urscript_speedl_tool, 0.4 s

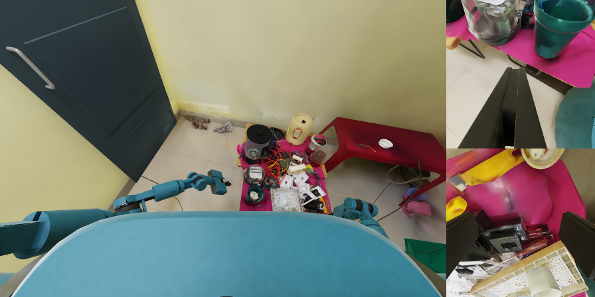R 632 984 187, -3 100 3, -59 1 -81, 72. L 34 918 394, 64 74 19, 27 1 -96, 0. Base. Camera 1095, 0 80 60, 100 0 0

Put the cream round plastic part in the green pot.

speedl(in_tool([0.150, 0.040, 0.000, -0.01, 0.11, 0.04]), a=5) # right
rq_move(0) # right
speedl(in_tool([0.000, 0.000, 0.000, 0.00, 0.00, 0.00]), a=5) # left
rq_move(255) # left
set_base([0.000, 0.000, -0.006])
